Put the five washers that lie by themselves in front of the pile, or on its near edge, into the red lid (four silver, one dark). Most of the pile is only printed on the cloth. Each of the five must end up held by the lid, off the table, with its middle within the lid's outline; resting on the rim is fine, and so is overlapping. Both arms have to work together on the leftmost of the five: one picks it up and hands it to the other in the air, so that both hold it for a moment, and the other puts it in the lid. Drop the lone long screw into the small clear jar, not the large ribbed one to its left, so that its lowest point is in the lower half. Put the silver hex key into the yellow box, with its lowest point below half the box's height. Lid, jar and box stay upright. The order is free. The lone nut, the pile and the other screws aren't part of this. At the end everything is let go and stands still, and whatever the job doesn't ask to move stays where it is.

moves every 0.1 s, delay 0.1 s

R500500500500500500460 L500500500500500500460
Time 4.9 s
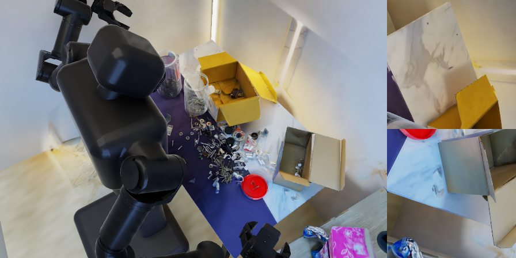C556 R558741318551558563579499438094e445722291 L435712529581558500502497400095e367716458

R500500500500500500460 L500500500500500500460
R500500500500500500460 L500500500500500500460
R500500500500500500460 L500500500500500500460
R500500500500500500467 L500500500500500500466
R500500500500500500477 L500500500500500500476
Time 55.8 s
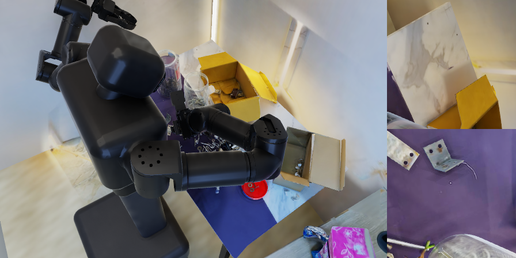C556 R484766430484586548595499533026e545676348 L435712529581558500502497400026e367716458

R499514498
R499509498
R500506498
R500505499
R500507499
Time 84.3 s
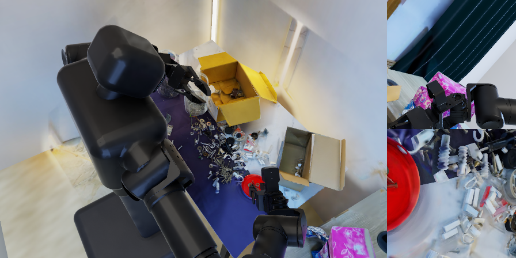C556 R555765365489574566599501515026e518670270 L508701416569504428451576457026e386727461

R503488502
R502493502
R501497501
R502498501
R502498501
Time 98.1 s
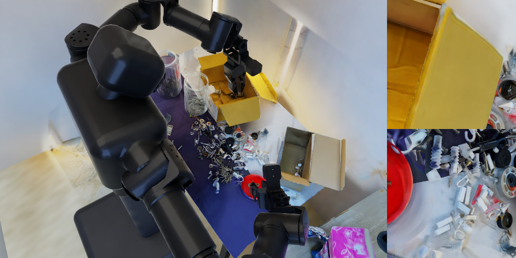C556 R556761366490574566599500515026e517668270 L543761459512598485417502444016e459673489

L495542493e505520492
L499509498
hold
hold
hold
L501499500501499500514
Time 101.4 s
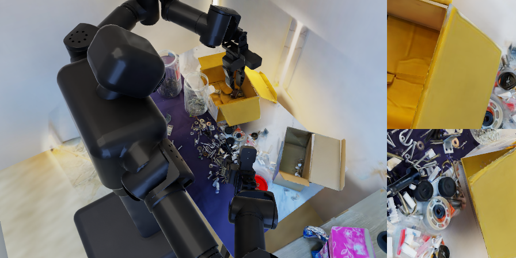C556 R530753394496557582599516494026e519673271 L540738461511598485417501444025e458666491

R454487520503506510500e505505505
R471492511501504507500e504503503
R487496505500501503500e502501502
R497499501
hold
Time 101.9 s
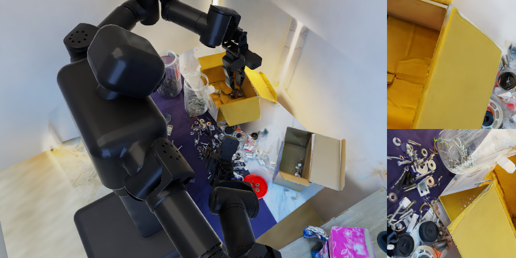C556 R518750399496554584596525488026e520676273 L540738461511598485417501444025e458666491

hold
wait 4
R500500502e501502502
R501502509500501501500e506507507
R501505519500502503500e513514515
R500508528499502503500e519520524
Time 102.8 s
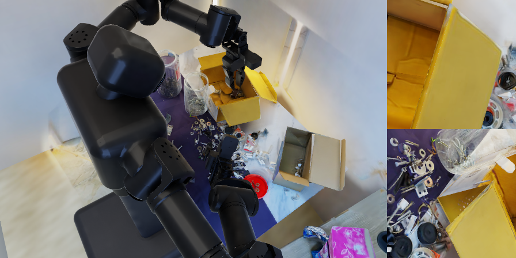C556 R518751403496555584595528487026e524679277 L540738461511598485417501444025e458666491

R498510535498501503500e523523532
R494510541497500503500e527522541
R491511544494498503500e529519550
R485511545492496501500e529514558
R483511545491495498500e528507565
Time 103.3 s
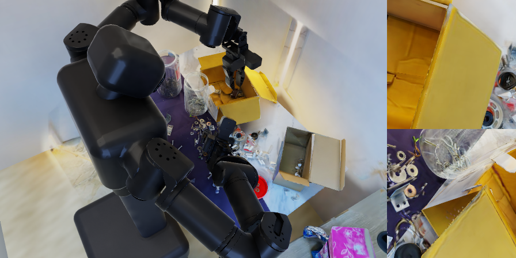C556 R513756423492562578594531485026e536687299 L540738461511598485417501444025e458666491

R479512541490494496500e524499569
R480511535489493493500e519492570
R481510528488492491500e514485569
R485509523487492489500e508481566
R490508518488493488500e503479560
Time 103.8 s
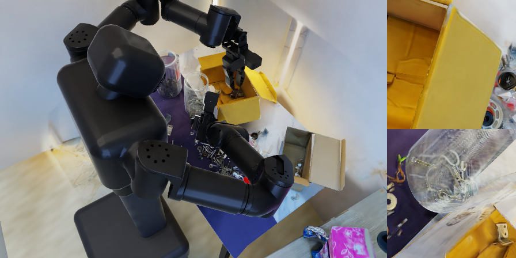C556 R502762439492578562598517491026e545684331 L540738461511598485417501444025e458666491

R494505513490494488500e499478551
R497504508492495489500e496480541
R499502506494496491500e496485530
R501502503496498494500e497491517
R502501502e499496507
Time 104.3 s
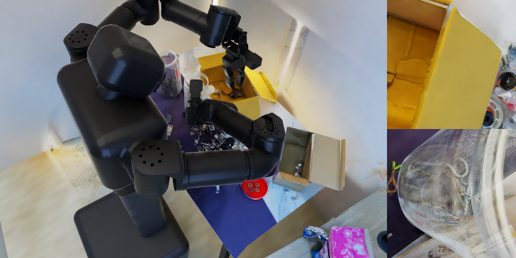C556 R500764444501586551600500498026e544677351 L540738461511598485417501444025e458666491

hold
hold
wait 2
R500504500
R499509499
R499512499
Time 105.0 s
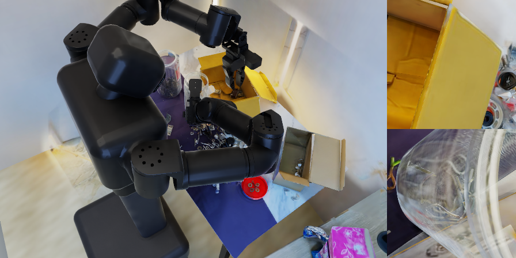C556 R501766444502586550600499498026e544677352 L540738461511598485417501444025e458666491

R498514499
R499509500
R498506500
R499505501
R499506500
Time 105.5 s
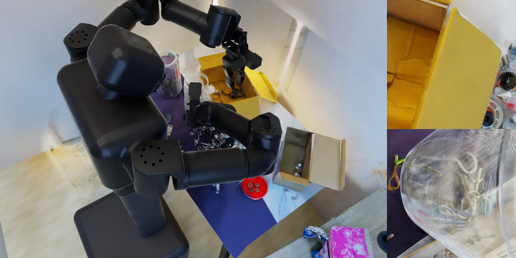C556 R501769444502587550600499498026e543679353 L540738461511598485417501444025e458666491

R499506500
R499504500501500501482e499507497
R499502500500500501482e500506496
R499502498499500501486
R501502498500500500495
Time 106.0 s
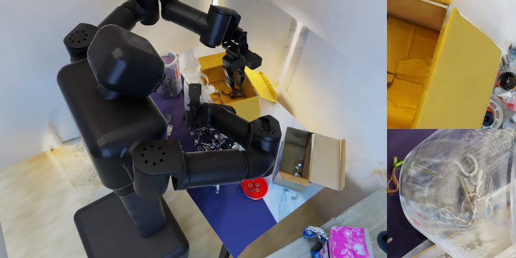C556 R500770444501586551600500498014e543680352 L540738461511598485417501444025e458666491

R500502498500500500495
R500502498499500500495
R500497497
R500491496
R500491497
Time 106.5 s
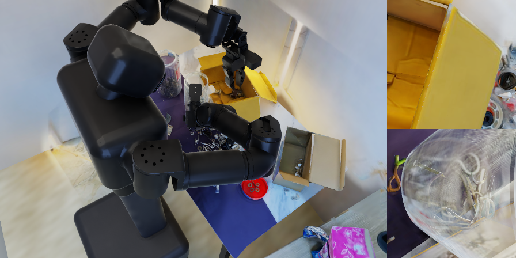C556 R500770442501587549600500498014e544680352 L540738461511598485417501444025e458666491

R500487501
R500485499
R500487501
R501487501
R500484499
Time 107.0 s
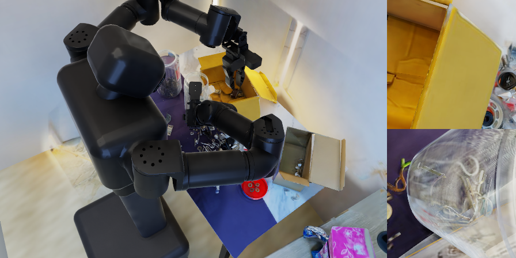C556 R500766441501587549600500498014e544677350 L540738461511598485417501444025e458666491

R501487501
R500493502
R500497501
R500497502
R500497502
R500497502
R500497502
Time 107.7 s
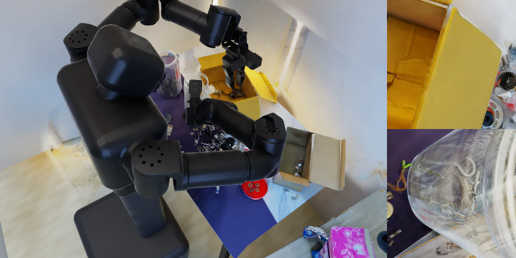C556 R500763441501587550600500498014e545676349 L540738461511598485417501444025e458666491

R500498501
hold
hold
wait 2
R502500499501501501490e501502494
R506498494503501503490e503506481
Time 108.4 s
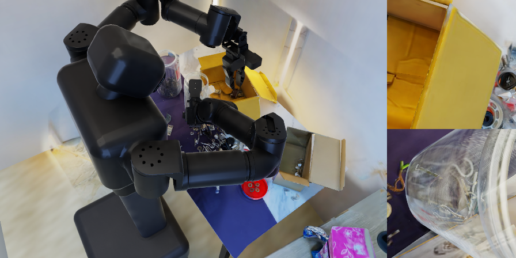C556 R501762441501586551600500498014e545677345 L540738461511598485417501444025e458666491

R510497486504501506490e505510464
R515497477505501507490e504513449
R520496469506501507490e501513438
R523496461506502505490e495511430
R525497455505503503490e488508428
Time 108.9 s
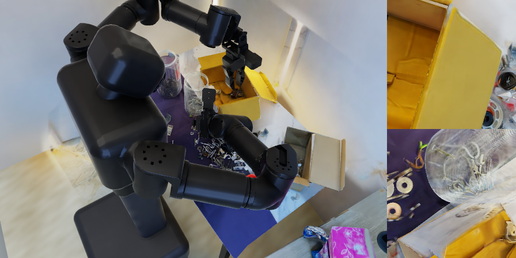C556 R511759429495580560600509497014e545680322 L540738461511598485417501444025e458666491

R523499450503502502490e483503430
R522501449501502500490e479498437
R518501454e478495448
R512501463499501499490e481494461
R507501476e488496477
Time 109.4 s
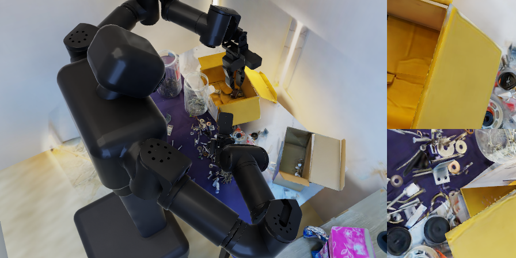C556 R522759406498579562600508494014e537680295 L540738461511598485417501444025e458666491

R500501490e495499491
R498501497
R498501499
R498502499
R498502499
R498502499
hold
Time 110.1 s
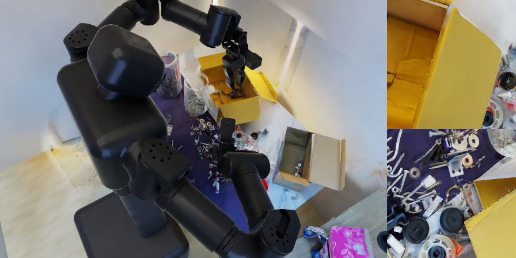C556 R523759403497579562599508494014e534678288 L540738461511598485417501444025e458666491

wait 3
R507502496499500499490e499498497
R526505484498501498490e494494488
R550509466496502496490e486488477
R566511450494503495490e481484471
R565511440492504496490e479484471
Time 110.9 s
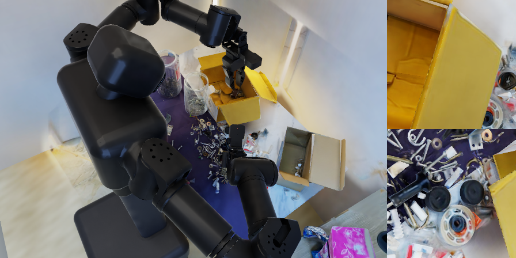C556 R538763391500582557600504494014e530676283 L540738461511598485417501444025e458666491

R555507441492504496490e480485476
R536503459494503498490e487490485
R515500483498502499490e495496494
R505498498
hold
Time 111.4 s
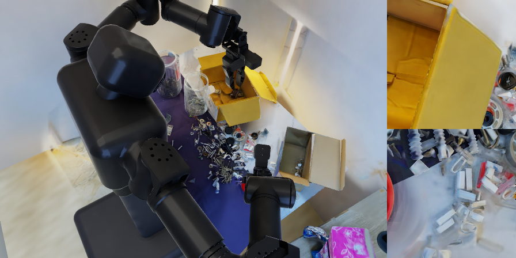C556 R553765374505586550599500489014e524671276 L540738461511598485417501444025e458666491

hold
hold
R500504500
R500508500
R500511499
R500511499
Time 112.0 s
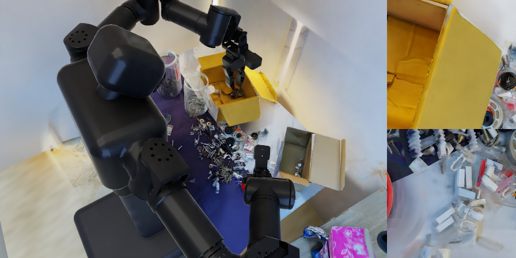C556 R553767374506586551599500489014e524671276 L540738461511598485417501444025e458666491

R500507499499500500514
R499503499499500501514
R499501500500500501511
R500500500500500500505
hold
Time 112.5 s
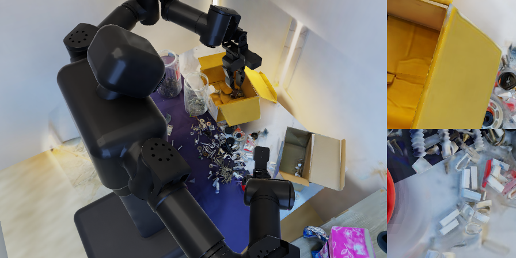C556 R553768374505586550599500490026e525672276 L540738461511598485417501444025e458666491

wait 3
R500495500
R500489500
R502484501
R502484501
R501484501
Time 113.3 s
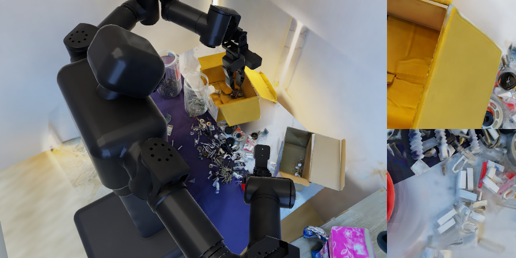C556 R553764374505587550599500490026e524671275 L540738461511598485417501444025e458666491

R501484501
R501484501
R501484501
R501490501
R501496501
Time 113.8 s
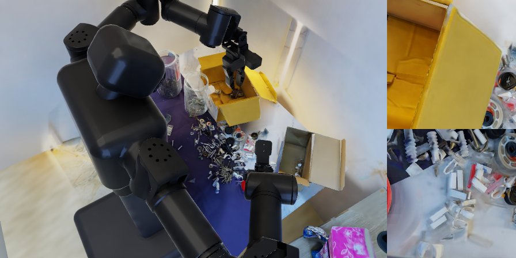C556 R553757374505586550599500490026e523669274 L540738461511598485417501444025e458666491

R501499500
hold
hold
hold
hold
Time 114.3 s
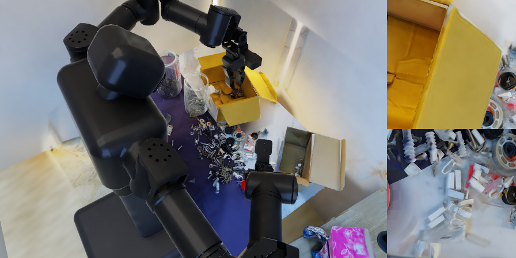C556 R553757374505586550599500490026e523669274 L540738461511598485417501444025e458666491

hold
hold
hold
hold
hold
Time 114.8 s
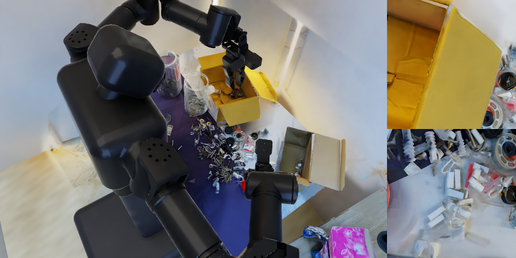C556 R553757374505586550599500490026e523669274 L540738461511598485417501444025e458666491

hold
hold
hold
hold
hold
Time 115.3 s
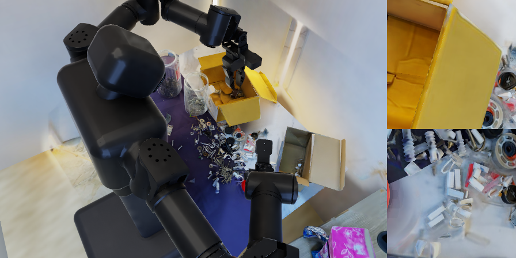C556 R553757374505586550599500490026e523669274 L540738461511598485417501444025e458666491

done
